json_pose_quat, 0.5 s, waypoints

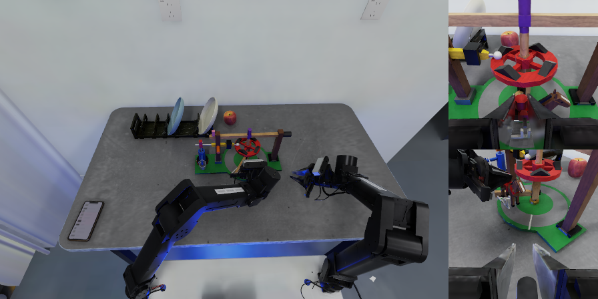R 348 -247 109, 49 73 -47, 83 -56 0, 21. L 411 -80 111, 94 4 -34, 4 -100 0, 14. Camera -106 49 832, 63 -3 -78, -4 -100 1
{"right": {"position": [0.348, -0.247, 0.109], "rotation": [0.241, -0.759, -0.402, -0.452], "gripper": 0.021}, "left": {"position": [0.411, -0.080, 0.111], "rotation": [0.013, -0.819, -0.018, -0.574], "gripper": 0.014}}

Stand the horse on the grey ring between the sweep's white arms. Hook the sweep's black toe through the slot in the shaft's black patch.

{"right": {"position": [0.348, -0.246, 0.109], "rotation": [0.240, -0.758, -0.403, -0.453], "gripper": 0.020}, "left": {"position": [0.414, -0.081, 0.103], "rotation": [0.010, -0.819, -0.015, -0.573], "gripper": 0.000}}
